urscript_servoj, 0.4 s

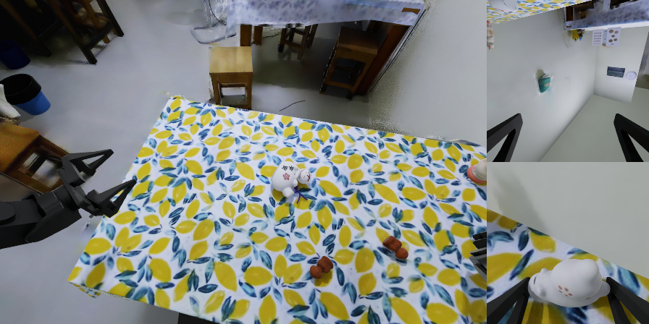R joints 5 45 18 -51 -100 -35 -32, 322 -704 20, 27 -88 -40, -95 -30 1, 80. L joints 54 -72 -116 97 -123 -1 -53, 449 300 234, 70 -72 -4, 72 69 4, 99. Torso joints 20. Base. Camera 219 24 646, 52 1 -86, 1 -100 0
servoj([0.0927, 0.7801, 0.3138, -0.8961, -1.7449, -0.6142, -0.5603]) # right
rq_move(51) # right
servoj([0.9381, -1.2607, -2.0164, 1.6922, -2.1505, -0.0103, -0.9329]) # left
rq_move(2) # left
set_torso([0.020])
set_base([0.000, 0.000, 0.0000])

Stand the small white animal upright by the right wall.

servoj([0.0923, 0.7801, 0.3138, -0.8961, -1.7448, -0.6165, -0.5595]) # right
rq_move(11) # right
rq_move(1) # left
set_base([0.000, 0.000, -0.0002])
